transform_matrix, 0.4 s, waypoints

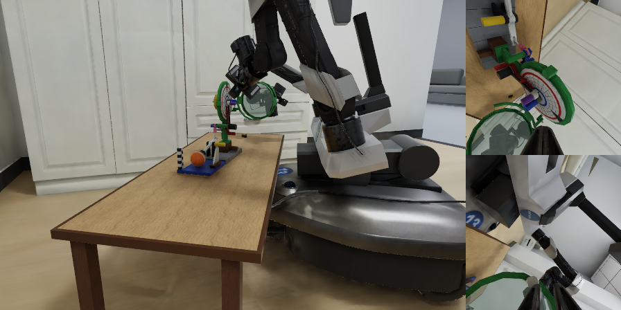R 161 -227 520, -31 95 0, -47 -15 87, 14. L 287 35 564, 48 -82 -31, 72 17 68, 0. Camera 76 1048 600, 21 -95 -25, -98 -21 0
right matrix: -0.825 -0.475 -0.306 0.161 -0.265 -0.154 0.952 -0.227 -0.499 0.866 0.001 0.520; gripper: 0.014
left matrix: 0.503 0.716 0.484 0.287 0.552 0.165 -0.818 0.035 -0.665 0.678 -0.312 0.564; gripper: 0.000

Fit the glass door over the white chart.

right matrix: -0.495 -0.733 -0.467 0.158 -0.349 -0.324 0.879 -0.234 -0.796 0.598 -0.095 0.524; gripper: 0.009
left matrix: 0.504 0.715 0.485 0.287 0.551 0.166 -0.818 0.035 -0.665 0.679 -0.310 0.564
